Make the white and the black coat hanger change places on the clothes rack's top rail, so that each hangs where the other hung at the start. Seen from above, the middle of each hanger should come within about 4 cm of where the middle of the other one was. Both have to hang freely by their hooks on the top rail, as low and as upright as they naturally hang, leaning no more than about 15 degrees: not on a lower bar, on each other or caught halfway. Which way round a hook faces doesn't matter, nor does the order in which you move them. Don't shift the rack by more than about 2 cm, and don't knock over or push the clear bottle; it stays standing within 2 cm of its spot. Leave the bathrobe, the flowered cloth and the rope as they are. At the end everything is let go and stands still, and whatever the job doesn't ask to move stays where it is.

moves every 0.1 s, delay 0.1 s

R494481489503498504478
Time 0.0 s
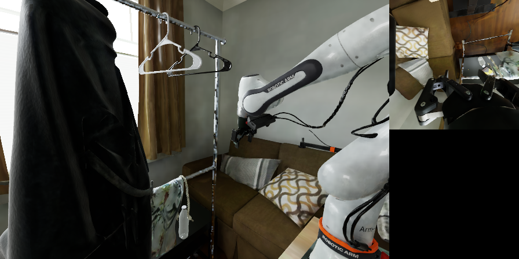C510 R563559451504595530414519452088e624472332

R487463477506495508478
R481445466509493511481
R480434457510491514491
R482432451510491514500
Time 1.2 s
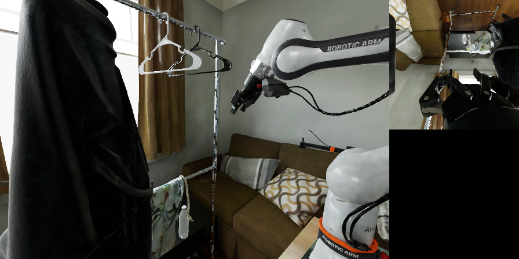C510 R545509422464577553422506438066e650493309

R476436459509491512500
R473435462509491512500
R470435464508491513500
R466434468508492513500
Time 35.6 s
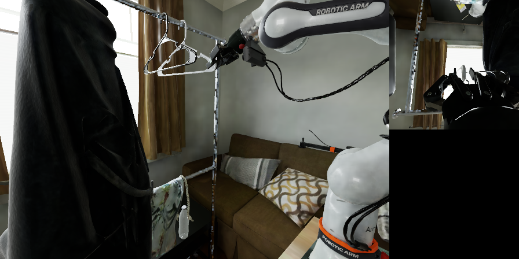C510 R517467427436547561431499428044e642482319

R490502508
R492501507501500499460
R494499505501500499460
R495498504501500499460
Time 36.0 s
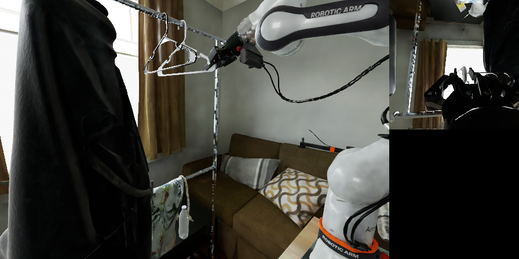C510 R516468429436547561431499428031e641481320

R495497503501500500469
R495497503501501500479
R495497503501501500488
R495498503501501500493
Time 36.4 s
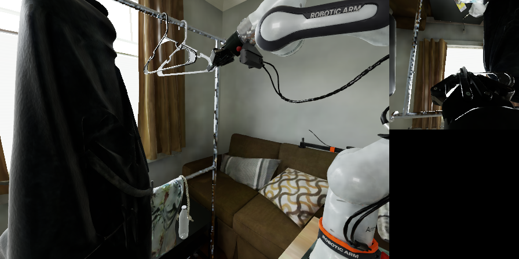C510 R515468429436547561431499428007e641481320

R496498504501501500493
R496498504500501500493
R496498504
R496498504
R496497504
R496497504
R496494504
R496491504
R496491504
R496492503
R496494503
R497495503
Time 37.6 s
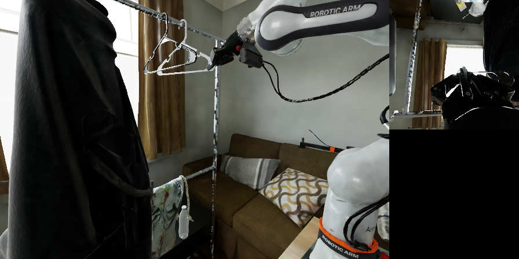C510 R515467429436546561431499427007e640481320

R497495503
R497495503
R497495503
R497495503
R497495503
R498497503
R499499502
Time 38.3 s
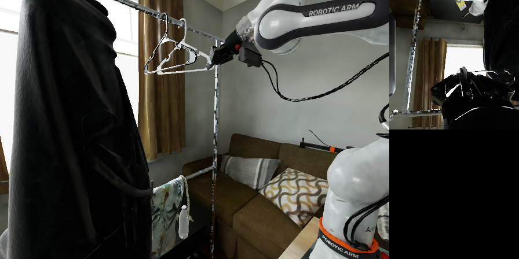C510 R514466429435546561431499427007e640480321

hold
hold
hold
hold
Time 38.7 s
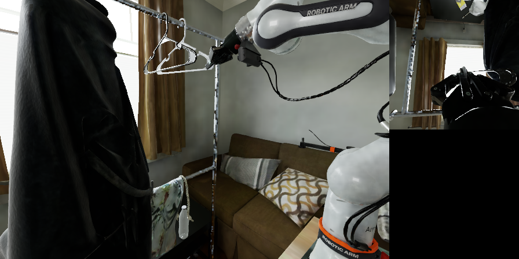C510 R514466430436546561431500428007e639480321

hold
hold
hold
hold
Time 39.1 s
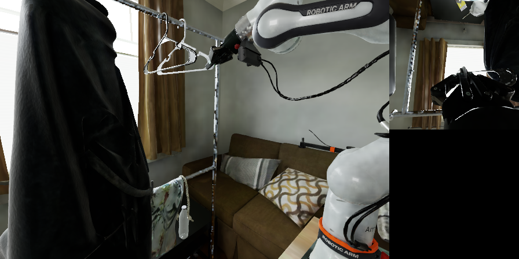C510 R514466430436547561431500428007e639480320

hold
R507496504
R514492508
R524492518
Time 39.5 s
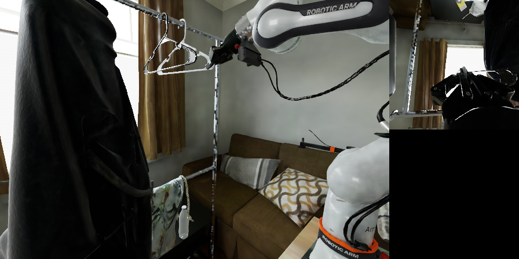C510 R515465430436547561430499428007e639480321

R533493526
R528497522
R526502519502497498493
R522505516502497498493
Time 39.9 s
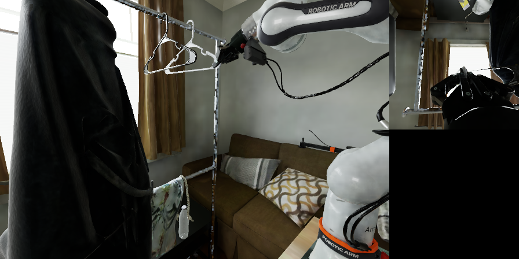C510 R524463438438547563428498431007e640480322

R518511512501496499493
R516517509501496499493
R509517503501496499538
R504514498501496500538
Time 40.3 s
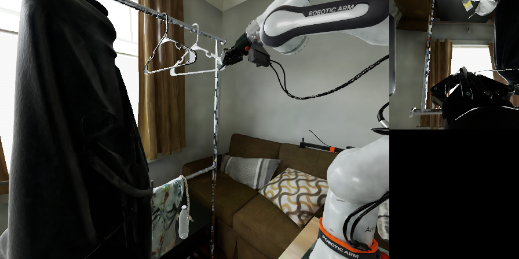C510 R529465443439548563428499431008e641480322

R501509494502496500536
R500507494502495501526
R510499486502496501539
R519492477502496501530
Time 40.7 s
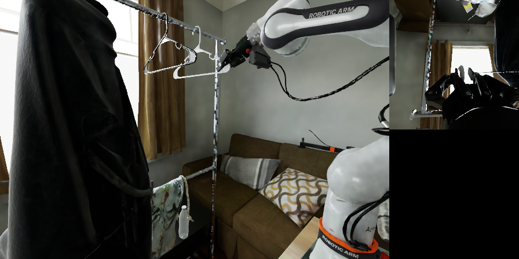C510 R529466443439548563428499431046e643481321

R521491476502496500521
R525489472502496500511
R526490472501496499500
R524491475501496499500
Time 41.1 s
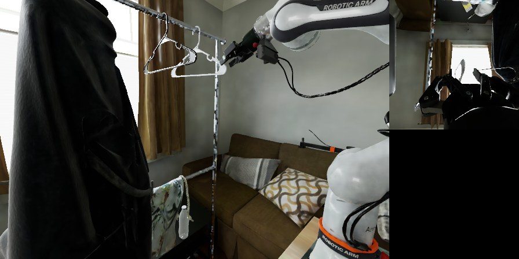C510 R535461436438547563428499431066e646485318

R518496482501496499500
R515496485501496499500
R512497488501496499500
R511498489501496499500
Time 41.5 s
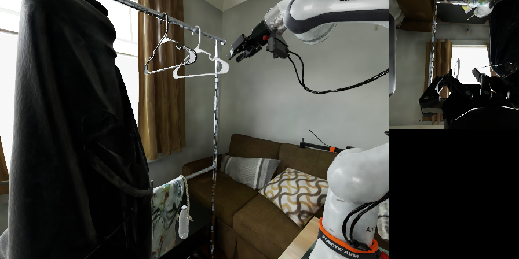C510 R540458431438546563428499430066e649488315

R510497490501496499500
R509498491501496499500
R508498492501496499500
R508499493501496499500
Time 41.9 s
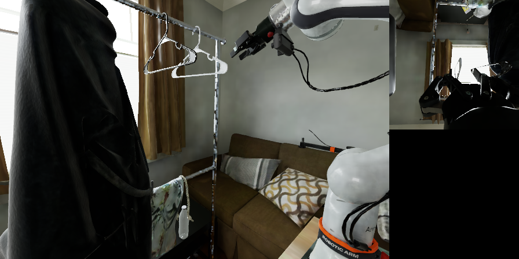C510 R543456429438546563428499430066e651490313

R508499493500496499500
R507499494500496499500
R505500495501496499500
R503502497501496499500
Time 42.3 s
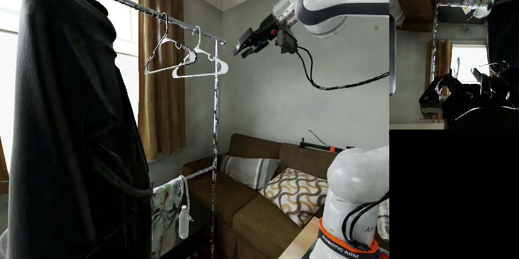C510 R545455427438546563428499430066e651491312

R501503498501496499500
R501504499501496498500
R500504499501496498500
R500504499501496499500
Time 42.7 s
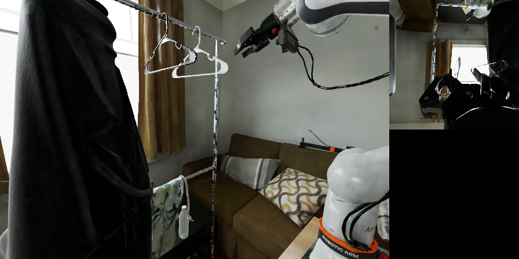C510 R545455427438546563428499430066e652491312

R500503499501496499500
R500503499501497499500
R500503499501496499500
R500503499501497499500
R500503499501497499500
R500503499501497499500
R500503499501497499500
R500503499501497499500
R500503499500497499500
R501503499500497499500
R501503500
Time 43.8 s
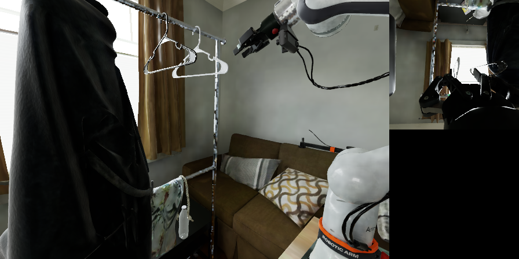C510 R545455427437546562430500429066e652491313

R501503500
R501502500
R501502500
R501502500
R501502500
R501502500
R501502500
hold
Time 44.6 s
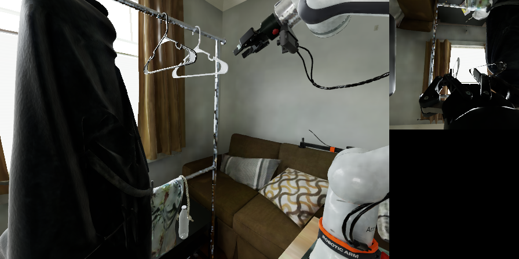C510 R545455427436547561430500428066e653491313

hold
hold
hold
hold
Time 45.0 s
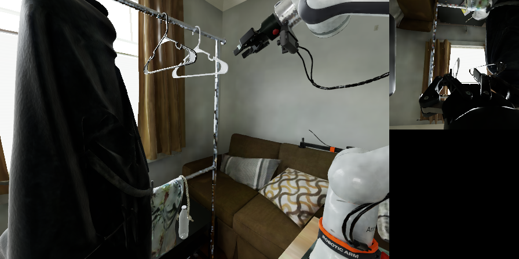C510 R545455427436547561431500428066e653491314

hold
hold
hold
hold
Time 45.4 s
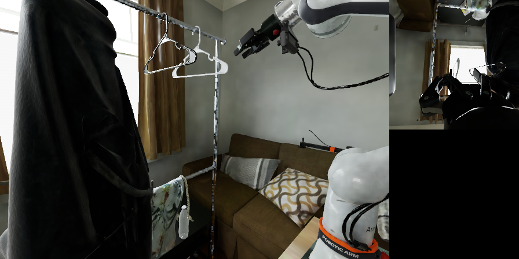C510 R545456426436547561431500428066e653491314

hold
hold
hold
hold
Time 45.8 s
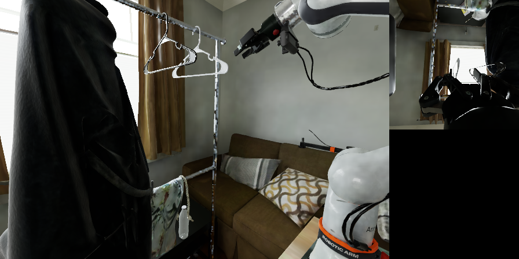C510 R545456426436547561431500428066e653492313

hold
hold
hold
hold
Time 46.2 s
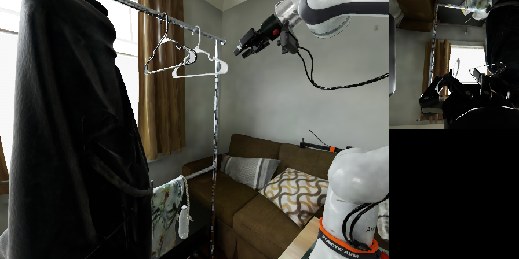C510 R545456426436547561431500428066e653492313

done
